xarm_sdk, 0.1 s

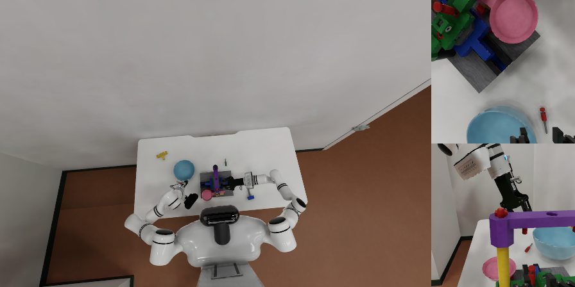R 267 -46 152, 2 93 -36, 100 -2 0, 24. L 288 210 142, 38 -3 -93, -67 68 -29, 38. Camera 74 11 1396, 36 -2 -93, -10 -100 -1
right.set_servo_cartesian([267.0, -46.4, 151.9, -179.4, -68.6, 88.3])
right.set_gripper_position(346)
left.set_servo_cartesian([288.5, 210.2, 142.3, -162.5, 13.8, -131.1])
left.set_gripper_position(549)

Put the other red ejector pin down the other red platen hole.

right.set_servo_cartesian([266.9, -46.4, 151.9, -179.4, -68.6, 88.3])
right.set_gripper_position(354)
left.set_servo_cartesian([294.5, 216.3, 146.2, -168.3, 18.9, -137.6])
left.set_gripper_position(567)
